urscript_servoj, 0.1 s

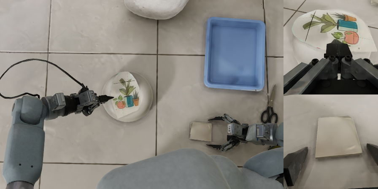R joints -67 35 -36 59 24 46 -19, 162 -262 6, 32 76 -57, 92 -39 0, 90. L joints 52 -65 -4 -63 3 -16 67, 370 38 97, -1 -85 -53, -100 0 1, 0. Camera 96 12 1440, 19 -6 -98, -29 -96 0
servoj([-1.1691, 0.6080, -0.6368, 1.0296, 0.4205, 0.8099, -0.3325]) # right
rq_move(29) # right
servoj([0.9095, -1.1323, -0.0613, -1.0992, 0.0534, -0.2810, 1.1669]) # left
rq_move(255) # left

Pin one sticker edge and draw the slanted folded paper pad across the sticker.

servoj([-1.1963, 0.6272, -0.5772, 1.0113, 0.4021, 0.8113, -0.3620]) # right
